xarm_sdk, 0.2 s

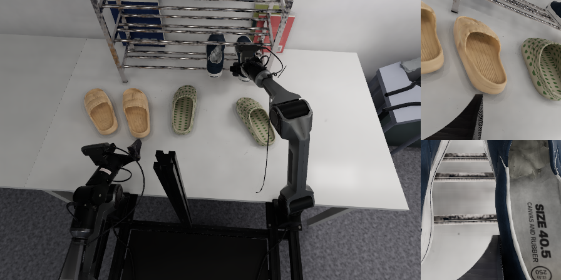R 560 -164 115, 67 -4 -74, 0 -100 5, 68. L 167 266 139, 91 -15 -38, 0 -93 36, 100. Camera -200 -24 892, 47 0 -88, 4 -100 2
right.set_servo_cartesian([560.0, -163.7, 114.6, 176.4, -41.8, 2.1])
right.set_gripper_position(581)
left.set_servo_cartesian([166.8, 265.8, 139.3, 135.9, -58.5, 39.4])
left.set_gripper_position(850)

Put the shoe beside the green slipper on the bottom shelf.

right.set_servo_cartesian([579.2, -157.8, 112.3, 179.4, -43.6, 1.6])
right.set_gripper_position(235)
left.set_servo_cartesian([166.8, 265.8, 139.4, 135.9, -58.5, 39.5])
